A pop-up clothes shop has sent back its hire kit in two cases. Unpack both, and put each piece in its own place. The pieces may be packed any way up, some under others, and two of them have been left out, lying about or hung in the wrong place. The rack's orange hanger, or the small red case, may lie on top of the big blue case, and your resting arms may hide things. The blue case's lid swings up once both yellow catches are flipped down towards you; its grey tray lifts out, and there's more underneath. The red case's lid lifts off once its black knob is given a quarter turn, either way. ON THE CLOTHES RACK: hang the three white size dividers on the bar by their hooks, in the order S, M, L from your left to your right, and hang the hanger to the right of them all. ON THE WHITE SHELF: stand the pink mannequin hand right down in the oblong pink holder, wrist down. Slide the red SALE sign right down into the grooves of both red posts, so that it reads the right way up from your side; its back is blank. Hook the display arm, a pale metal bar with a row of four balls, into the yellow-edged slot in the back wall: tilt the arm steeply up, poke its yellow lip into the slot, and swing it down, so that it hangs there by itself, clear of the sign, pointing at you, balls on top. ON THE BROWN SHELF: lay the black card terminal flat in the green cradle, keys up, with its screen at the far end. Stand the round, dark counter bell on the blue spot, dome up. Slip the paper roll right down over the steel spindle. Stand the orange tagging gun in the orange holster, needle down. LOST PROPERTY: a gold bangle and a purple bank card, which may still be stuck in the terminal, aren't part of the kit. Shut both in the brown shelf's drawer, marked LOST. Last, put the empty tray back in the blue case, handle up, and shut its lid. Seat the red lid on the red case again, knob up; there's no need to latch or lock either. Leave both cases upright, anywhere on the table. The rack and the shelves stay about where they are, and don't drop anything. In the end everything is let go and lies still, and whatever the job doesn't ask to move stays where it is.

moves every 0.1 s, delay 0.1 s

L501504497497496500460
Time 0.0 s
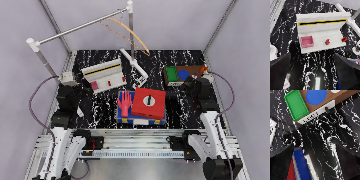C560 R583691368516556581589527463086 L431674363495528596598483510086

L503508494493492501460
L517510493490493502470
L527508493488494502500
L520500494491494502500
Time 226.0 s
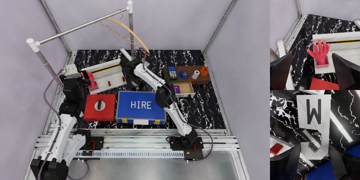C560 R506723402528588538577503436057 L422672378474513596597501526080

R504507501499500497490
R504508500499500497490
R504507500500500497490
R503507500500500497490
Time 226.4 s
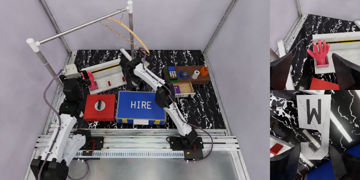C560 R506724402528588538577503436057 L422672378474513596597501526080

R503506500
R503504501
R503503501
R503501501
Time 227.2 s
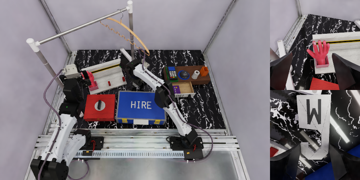C560 R508726401531587537577500436057 L422672378474513596597501526080

R498497501
R498497501
R499497501
R499497500
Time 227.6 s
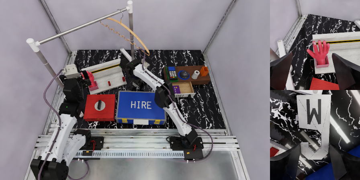C560 R507726402531587537577500436057 L422672378474513596597501526080

R499497500
R499497500
R499497500
R499497500
R499497500
R493493496500501506490
R487488492500501512490
R484479481498502517490
R480467472497502522490
R477456468498503525490
R477454465497503526490
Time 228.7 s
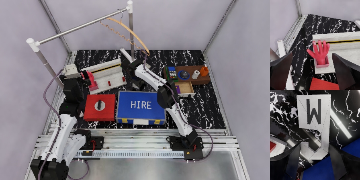C560 R506722395522591534576506435057 L422672378474513596597501526080

R477458464496503527490 L499500500
R479463463494503527490 L499499500
R481464465493504527490 L507499498502501499460
R482462466492505528490 L514499497503503499460
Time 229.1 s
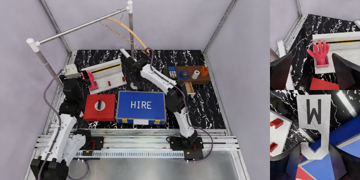C560 R503711386504595532571519432057 L422672378474514596597501526069

R486461472492506528490 L528501495506507498469
R491462478492507528490 L538505493507510497500
R493470484493507523490 L534507494507509497500
R499474490492508521490 L534505494507508496500
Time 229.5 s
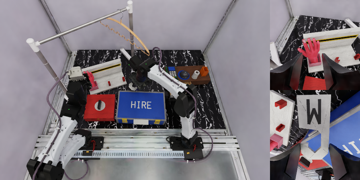C560 R502700378486595527562530428057 L433673375487510599599499513039

R503476493491509519490 L534501494509508495500
R505477492490509519490 L540503493509510494500
R510475491490510519490 L541502492510510493500
R512473489489510519490 L541500492510509492500
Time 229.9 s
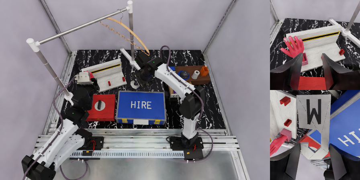C560 R506695378477594524551533420057 L446674373500504600600496500039

R512473488489510519490 L539498493510507491500
R513473488489510518490 L539498493510506489500
R515476485487509517490 L539500494509504488500
R515478484487509516490 L538501494508503487500
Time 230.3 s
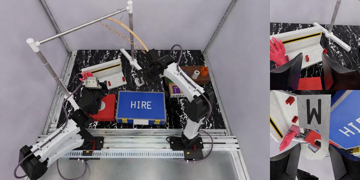C560 R512688378467592522537534413057 L461674370512496599599489488039

R515479484487509516490 L538501495506501487500
R515479484487509516490 L537501495505499486500
R515479485487508516490 L537502495504498485500
R513480486488507515490 L537505495503496485500
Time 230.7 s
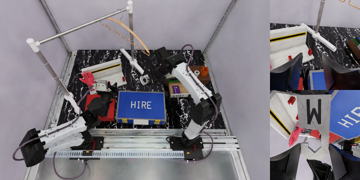C560 R519683376460590519524530408057 L476677368517492598597483482039

R510483487489506514490 L536504495502495484500
R507484486490506514490 L536502496502494484500
R502488487491504512490 L523492497503494485500
R501489489493503510490 L524489499503494484500
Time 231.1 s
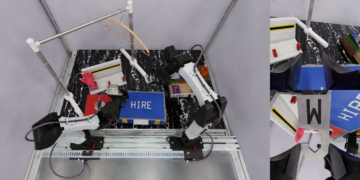C560 R524679375455588517515526405057 L489684367515493599596478484039

R499490491494501509490 L527493498502494485500
R500492493495501509490 L538499497500494486500
R499492493496501508490 L532502497500496490500
R497492493496501508490 L530502497500495490500
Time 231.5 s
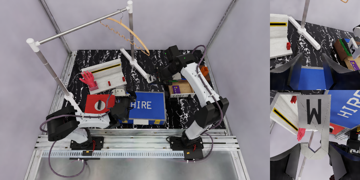C560 R525678375454587517512525404057 L498684367510491599595470487039

R495493493497500507490 L530501497500495490500
R495494493497500507490 L539504496500495490500
R495495494497499507490 L533505496499497493500
R495494494497499507490 L532505496500496493500
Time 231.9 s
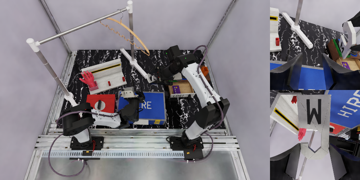C560 R526678374454587517511525404057 L510686366506491599593463491039

R495494495498499506490 L532504496500496492500
R495495497498499505490 L538504496500496491500
R496497497499500503490 L529506496499497495500
R498498499 L523504496499497496500
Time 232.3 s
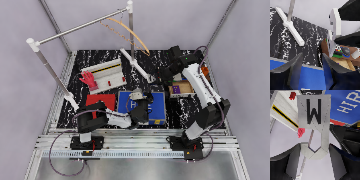C560 R525677373450585515511524403057 L520687366503490599590457493039

L518503497500497496500
L520504497500498496500
L518507496500498498500
L514505496
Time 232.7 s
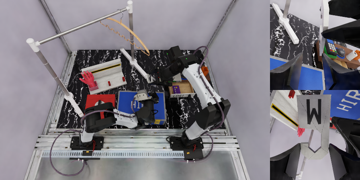C560 R524676373449585515510523403057 L527688365499490600587452496039

L509502496
L508502496
L509503497499500501500
L512505497
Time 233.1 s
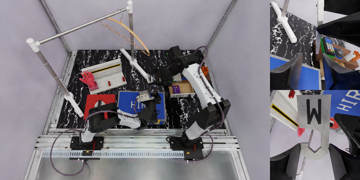C560 R524676373449585515510523403057 L529688365498490599586449497039

L513506496
L512508496499501503500
L509509496499501504500
L506508497499501504500
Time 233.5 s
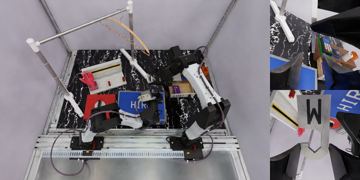C560 R524676373449584515510523403057 L531688365498490599585448497039

L505507497499501504500
L505506497499501503500
L505506497499501503500
L505506497499501503500
L504505498500501503500
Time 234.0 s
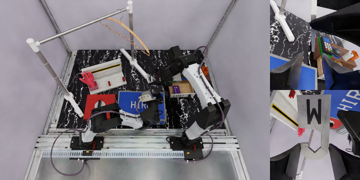C560 R524676373449585515510523403057 L532689365498490600586449497039

L503505499
L501503500
hold
L499496500
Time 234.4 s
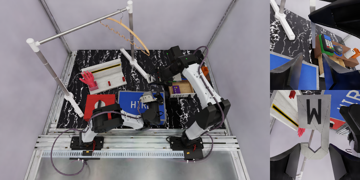C560 R524676373449585515510523403057 L533691364499491600587451497039

L499496500
L500496500
L500497500
L500497500
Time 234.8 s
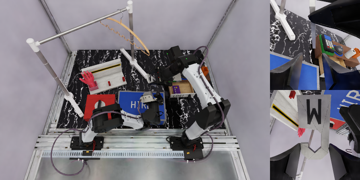C560 R524676373449585515510523403057 L532690364499491600587451497039

L500497500
hold
hold
hold
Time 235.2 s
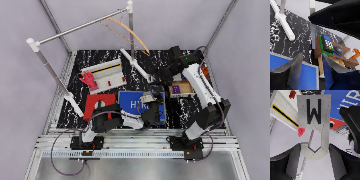C560 R524676373449585515510523403057 L532690364499490600587451496039

hold
L502500504
L504502507500502500500
L505502512
L504503515
L503502516500502500500
L501502517
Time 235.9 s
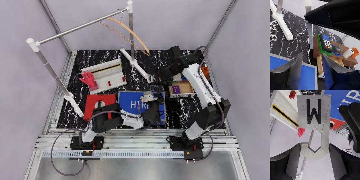C560 R524676373449585515510523403057 L534690366501490600587451495039

L501502515
L502501514
L502501514
L501501514
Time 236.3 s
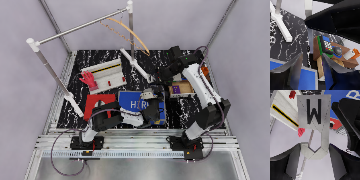C560 R524676373449585515510523403057 L534690370502490599587450494039

L501502511
L501503511
L501503511
L500504510
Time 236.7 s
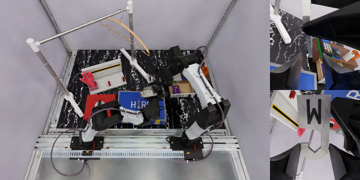C560 R524676373449585515510523403057 L535690372502490599586450493039

L499505512499499500500
L499505512
L499504510
L499505508
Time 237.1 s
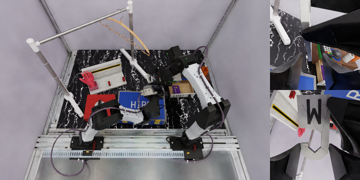C560 R524676373449585515510523403057 L534689374501490599586449494039

L499506506
L500506505
L499505505
L499505504
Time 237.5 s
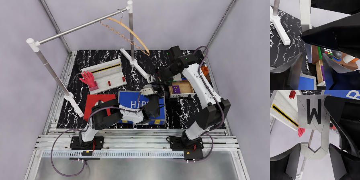C560 R524676373449585515510523403057 L534690375501490599586450494039

L500504503
L500504501
L501503500
L500503500
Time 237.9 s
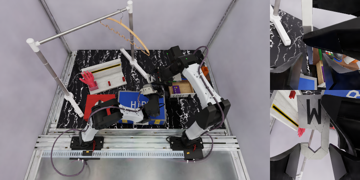C560 R524676373449585515510523403057 L534690376501491600586450494039

hold
hold
hold
L500500500501500499462
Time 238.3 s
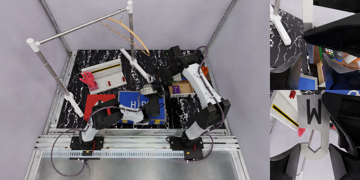C560 R524676373449585515510524403057 L534691376501491600586450494039

L500500500501500499462
L500500500501500499476
L499499500500500500494
L499499500500500500494
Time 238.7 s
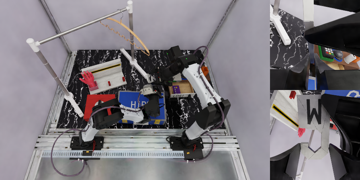C560 R525676373449585515510524403057 L534691376501490600586449494008

L499499500500500500494
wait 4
R499500500500499501520
R499500500500499501520
R499500500499499501518
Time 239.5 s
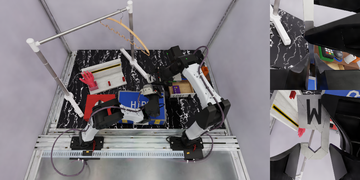C560 R524676373449585515510524403075 L534691376501490600586449494008

hold
hold
R501503500
R501504500
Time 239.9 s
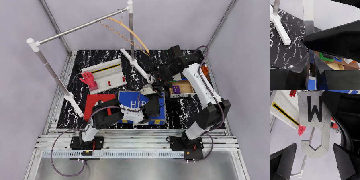C560 R524675373448584516510524403076 L534691376501490600586449494008

R501504498
R502505497498500498500
R506501494497499498500
R511497492496499498500
R514492492497499498500
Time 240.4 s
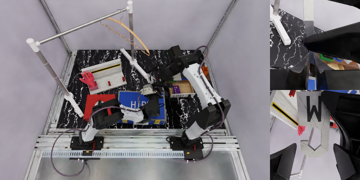C560 R525675373448584515511523403076 L534691376501490600586449494008

R516489492497499498500
R515489491497498498500 L500501499
R516490491497498498500 L500502499499499501494
R517493493499496496500 L492501500498498504494
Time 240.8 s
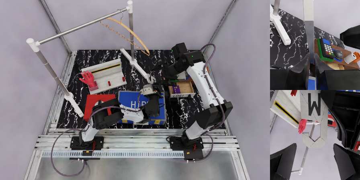C560 R530669372448584516511525404076 L534691376501490600586450494008

R518495494501495495500 L484500500496497507494
R518500495505491492500 L471494501494494509494
R519505496508489489500 L460485502493492509494
R517508497507490489500 L462484502494492507494
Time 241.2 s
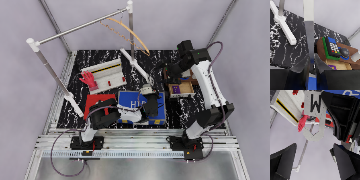C560 R534666371450585517517529406076 L529690376500495600590457498008

R518508498509490488500 L459485501494491508494
R519507498510490487500 L458491500493491510494
R521506497511489486500 L454493499492490512494
R518504497509492489500 L465496499494492509494
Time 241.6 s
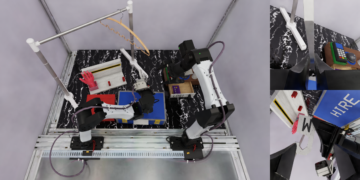C560 R537668371455587519529535411076 L518684377495499600593463504008

R518503496510492489500 L464492499495491507494
R519502495511492489500 L462493499494491508494
R521502494512490487500 L455491500494490509494
R518503496510493489500 L462490500495491507494
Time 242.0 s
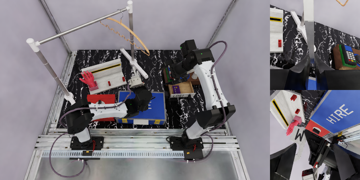C560 R541667370459588524539540417076 L508679377490504599594469510008

R518506497509493489500 L462487499496491506494
R519508498509492488500 L462488498495491508494
R520508498511491487500 L457484499495490508494
R517506499509493489500 L465483500497491505494
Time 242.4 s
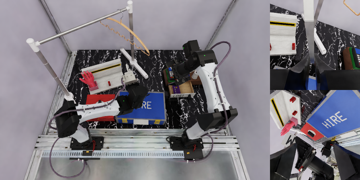C560 R545667370464589528549543424076 L497676377485509598596476517008

R517506499509493489500 L466476500498491504494
R518505499510493489500 L466474500498492504494
R520507499510492488500 L461472501497491505494
R517506499509494490500 L468475501498492503494
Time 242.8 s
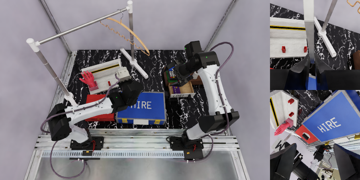C560 R548668369467589532557545432076 L486671378478511597595481524008

R515505499508495491500 L469474501498493503494
R514505500507496492500 L469476501497493504494
R514506499506496492500 L463474501496492505494
R512505500505498493500 L471476501498493503494
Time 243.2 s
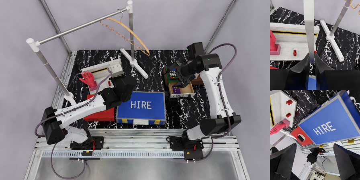C560 R550668368469588535563547438076 L476664379472514595594485530008

R511505500504499494500 L470475500498494503494
R510505500504500495500 L469475500497494504494
R510506500503500495500 L463472502497493505494
R509506500503501495500 L459467502497492505494
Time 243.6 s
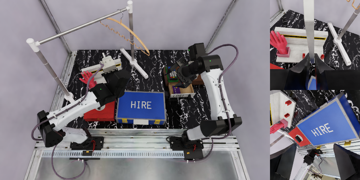C560 R552668367470588537565547440076 L467658379467516593593487535008

R507505501502501496500 L459467501497492506494
R506505501501501496500 L460467501496493507494
R506505501501501496500 L461469502496493507494
R506505501501501496500 L460470502496493507494
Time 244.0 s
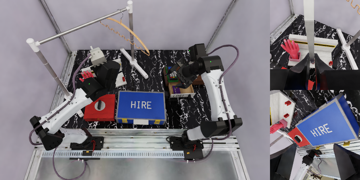C560 R552668367471588537565547441076 L454649381460518590590491542008

R505505501501501497500 L460469502496493507494
R504503501 L472476500497495505494
R502500501 L473476501498495505494
L473477502498495505494
